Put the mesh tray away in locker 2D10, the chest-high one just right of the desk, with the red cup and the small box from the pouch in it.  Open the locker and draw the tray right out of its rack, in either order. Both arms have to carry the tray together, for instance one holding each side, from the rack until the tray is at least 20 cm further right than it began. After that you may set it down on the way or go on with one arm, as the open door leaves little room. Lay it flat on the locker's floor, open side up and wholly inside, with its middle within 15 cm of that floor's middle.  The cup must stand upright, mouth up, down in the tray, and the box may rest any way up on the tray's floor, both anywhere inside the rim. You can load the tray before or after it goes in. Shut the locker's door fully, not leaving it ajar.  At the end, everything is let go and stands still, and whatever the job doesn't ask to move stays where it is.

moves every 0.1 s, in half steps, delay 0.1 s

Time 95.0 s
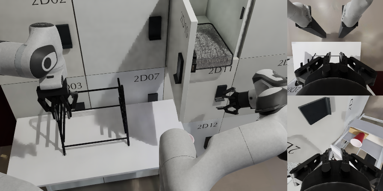C542 R589752511420551532510563423038e600657395 L426687427503599484402500482035e393601324

R488558468453500484500
R494552467456500485500
R488556474455498482500
R485558480455498482500
R490552483457498483500
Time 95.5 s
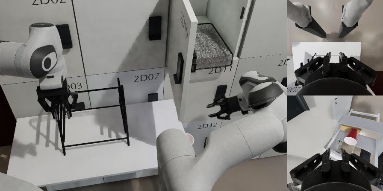C542 R580764508421559518512544411038e598658403 L426687427503599484402500482035e393601324

R485556488457498483500
R484558492456498485500
R484558492458498485500e474524555
R481562495456498487500e473538557
R480566497457500489500
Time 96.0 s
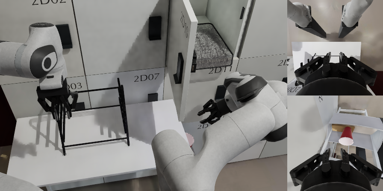C542 R570776507425566502517522404038e593661413 L426687427503599484402500482035e393601324

R484564498459502490500
R500550498469502490500
R506540500473500491500
R515530500475500492500
R517524498475500492500
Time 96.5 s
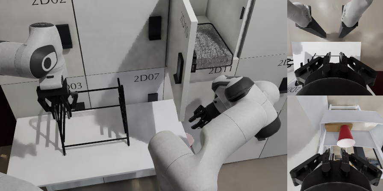C542 R561787507426567489518504402038e588668422 L426687427503599484402500482035e393601324

R519520499478500490500
R521518499480500489500
R523514500482500489500e491524512
R525510500484502490500e494522509
R524508502484502492500
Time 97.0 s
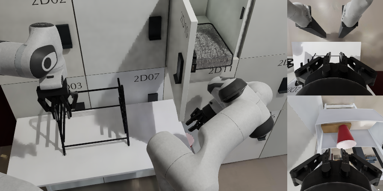C542 R558792506427566482519495402038e585673426 L426687427503599484402500482035e393601324

R522506502485502492500
R522504503487502493500
R524500504489502493500
R528496503490500491500
R532492502492500492500
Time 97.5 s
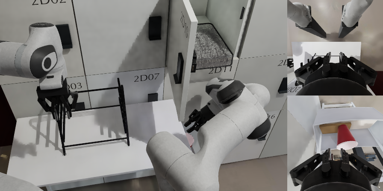C542 R556794506427566480519491402038e584676427 L426687427503599484402500482035e393601324

R535490501492500492500
R535490501492502492500
R533492500492502492500
R533492500492502492500
R533492498492500492500
R533492498494500492500
R533492500494500492500
R533492500494500492500
R533492500494500492500
R533492500494500492500
R533492500494500492500
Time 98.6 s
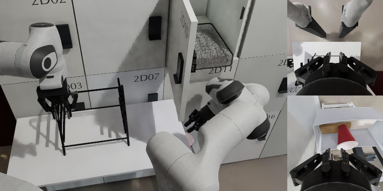C542 R556794507428566480519490402038e584677428 L426687427503599484402500482035e393601324

R527492501493502494500
R518494501495502495500
R509498498
R503500497
R501500496
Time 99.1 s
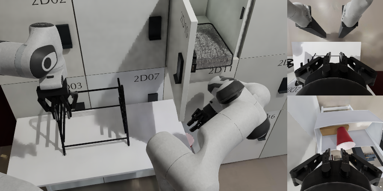C542 R560793507429567479518488402038e584677428 L426687427503599484402500482035e393601324

hold
R501500496
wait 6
R483512494
R466526487
R451538483
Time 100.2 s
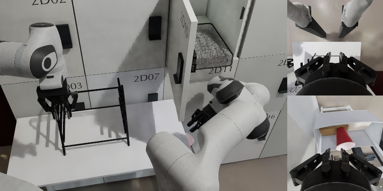C542 R559794506430567478518487403038e584677428 L426687427503599484402500482035e393601324

R438546482
R442546483
R450542485e508520494
R460540488e508522492
R463536491
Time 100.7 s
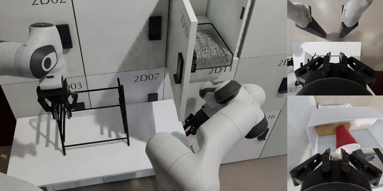C542 R551801503431568476520485403038e583678429 L426687427503599484402500482035e393601324

R470524496503504505500
R477512500503504505500
R484504504503504503462
R490502508505504503462
R490500508505504503463
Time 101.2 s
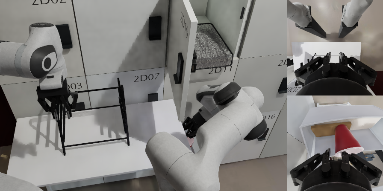C542 R548804502431568475520485403030e583680429 L426687427503599484402500482035e393601324

R490500506503504503477
R490502506503504503490
R490502506503504503490
R490502506503504503491
R490502506503504503491
R490502506503504503491
R491502504503504503491
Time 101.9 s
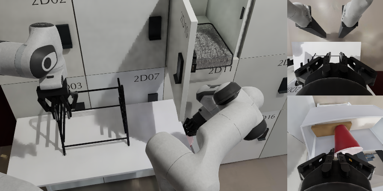C542 R548804502431568475520485403010e582680429 L426687427503599484402500482035e393601324

R493502502503504503491
R496492499
R498482500
R506456500
R513432499
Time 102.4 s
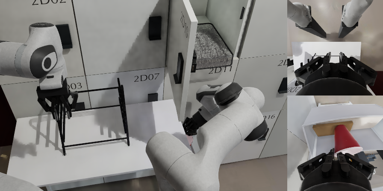C542 R547804503430568477518487403010e583679428 L426687427503599484402500482035e393601324

R529400499
R544374497
R561354497
R571344497e520410464
R573340498496500499491e519414459
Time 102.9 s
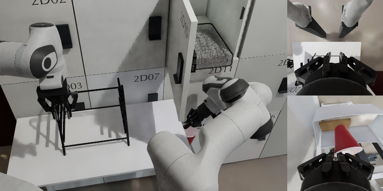C542 R554788507429568480517488402010e586672425 L426687427503599484402500482035e393601324

R570342499
R563346495498512501491
R557346494496522501491
R542348490498536501491
R528348480497544503491
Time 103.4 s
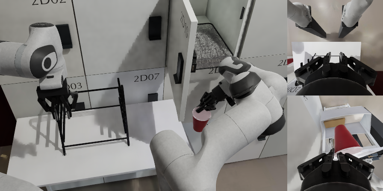C542 R568760511429568486509488401010e589658416 L426687427503599484402500482035e393601324

R520352472497550503491e507376392
R514356469495552503491e498374388
R513360466495552503491
R510364468498554501491
R512370468496554501491
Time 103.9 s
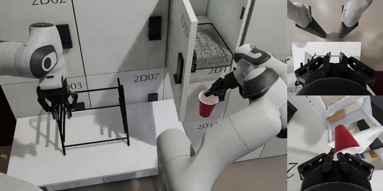C542 R574735511426567507480488403010e592643401 L426687427503599484402500482035e393601324

R512372468494554499491
R514374469494554499491
R516376469494554499491e413384418
R518378471493554496491e402390423
R518382471492554498491
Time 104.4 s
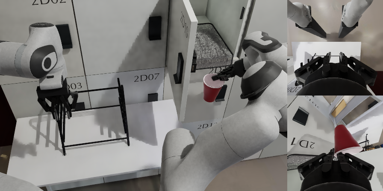C542 R579709511431565533449488415010e584624385 L426687427503599484402500482035e393601324

R514386487492556498491
R512392503492556498491
R500406539491554496491
R490418572491550496491
R482446580491540496491e428464550
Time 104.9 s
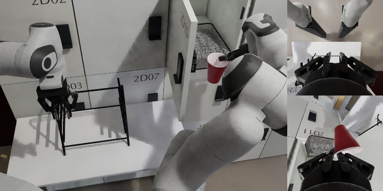C542 R584682514447564555421487440010e569609375 L426687427503599484402500482035e393601324

R481462576495528497491
R486470564498520500491
R495474552500514502491
R502480542500512502491
R504482534500510502491
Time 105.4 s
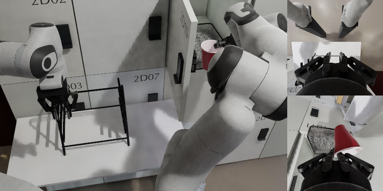C542 R579675526457567561413487453010e562606381 L426687427503599484402500482035e393601324

R503482530500508500491
R499484527500506500491
R500484525498506500491
R498486524498506500491
R500486525498506500491
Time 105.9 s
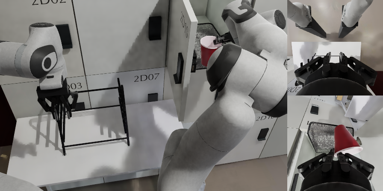C542 R579673530459566563411486457010e562607384 L426687427503599484402500482035e393601324

R499488518
R501490513
R504492509
R505494505
R505496505
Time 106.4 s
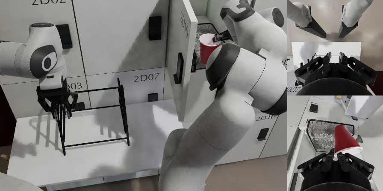C542 R579672532459566563410485458010e562607385 L426687427503599484402500482035e393601324

R503496505
R503496505
R503496505
R503496505
R503496505
R501496504
R501496502
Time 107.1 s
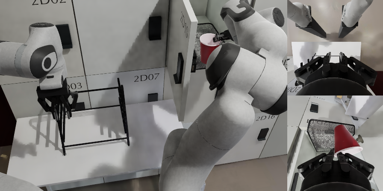C542 R579672533460566563410486458010e562607385 L426687427503599484402500482035e393601324

hold
R499498496
R499500496
R499500496
R499500496
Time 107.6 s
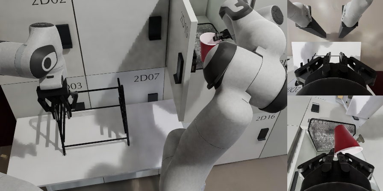C542 R579671534461567563410487459009e561606386 L426687427503599484402500482035e393601324

R499502496
R499502496
R499502496
R499500496
R497500495
R497500495
R497500495
R497500495
R497500495
R499500496
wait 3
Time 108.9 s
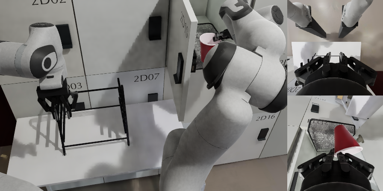C542 R579672533461567563410486459009e560606387 L426687427503599484402500482035e393601324

R495500511
R490502524
R479504550
R468504577
R466506584
R463508596
R464514602
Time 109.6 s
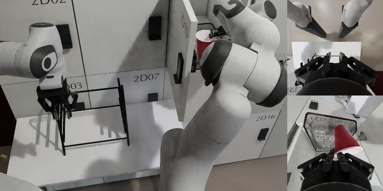C542 R576671539462569562409486460009e560607391 L426687427503599484402500482035e393601324

R467520607505498505491
R467528613507498506491
R468532618506498508491
R468534618504498507491
R468536620504498507491
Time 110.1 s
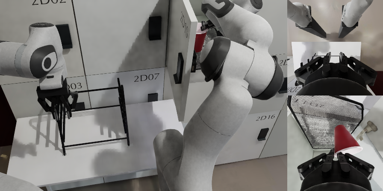C542 R568670555464569562409488460009e562613403 L426687427503599484402500482035e393601324

R468536616505498505491
R470538608505498505491
R477540589503498505491e528578577
R485550575
R492556562
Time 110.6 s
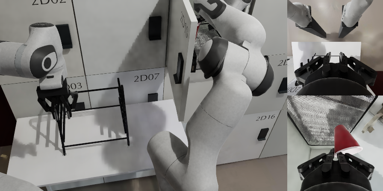C542 R562671570463568563409488460009e563621415 L426687427503599484402500482035e393601324

R497560553
R496560547
R495554538
R492554533
R493554527
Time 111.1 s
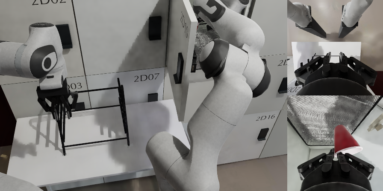C542 R561674575462567563410487459009e565626420 L426687427503599484402500482035e393601324

R494556525
R494556525
R494556525
R494554525
R494550525
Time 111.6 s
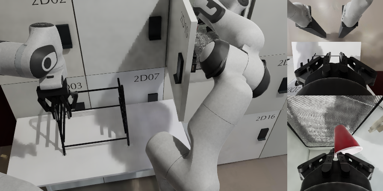C542 R561677576461568563410486459009e565627421 L426687427503599484402500482035e393601324

R494546523
R494544523
R494542523
R494542523
R494542523
R494542523
R494542523
R493540521
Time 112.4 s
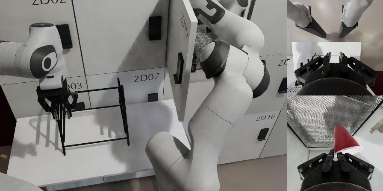C542 R561678576462568563410487459009e565628421 L426687427503599484402500482035e393601324

R494532517
R499520512
R500508506
R502508500
R500508500
